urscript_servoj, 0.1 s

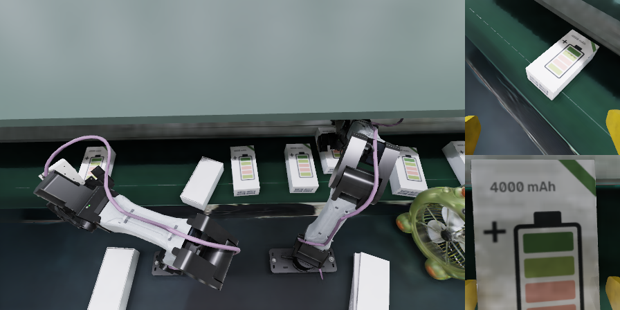R joints -27 108 72 -30 -7 -26, 394 -363 68, 42 -9 -90, -2 -100 9, 93. L joints 67 57 48 -29 16 11, 162 449 225, 55 59 -59, 74 -67 2, 94. Camera -138 28 849, 54 0 -84, -2 -100 -1
servoj([-0.4783, 1.8809, 1.2590, -0.5154, -0.1149, -0.4569]) # right
rq_move(3) # right
servoj([1.1734, 0.9951, 0.8371, -0.5059, 0.2819, 0.1937]) # left
rq_move(1) # left

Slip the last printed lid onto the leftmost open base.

servoj([-0.4999, 1.9394, 1.2985, -0.5480, -0.1831, -0.4823]) # right
rq_move(0) # right
rq_move(0) # left
